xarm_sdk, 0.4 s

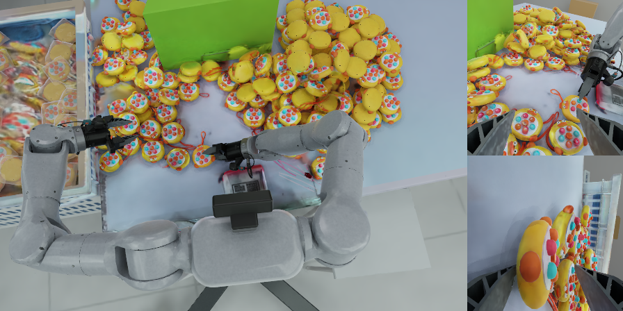R 359 91 41, 10 90 -43, 5 42 91, 53. L 408 322 226, 30 -83 -47, -90 -41 15, 60. Camera -35 20 1224, 31 -2 -95, -10 -100 -1
right.set_servo_cartesian([358.8, 90.9, 40.9, 115.2, -0.3, 173.8])
right.set_gripper_position(545)
left.set_servo_cartesian([408.5, 321.8, 226.1, 161.9, -60.7, -49.5])
left.set_gripper_position(614)

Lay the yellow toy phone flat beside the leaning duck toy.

right.set_servo_cartesian([356.6, 72.5, 42.7, 115.3, -0.3, 173.7])
right.set_gripper_position(555)
left.set_servo_cartesian([408.5, 321.7, 226.1, 161.8, -60.7, -49.4])
left.set_gripper_position(615)
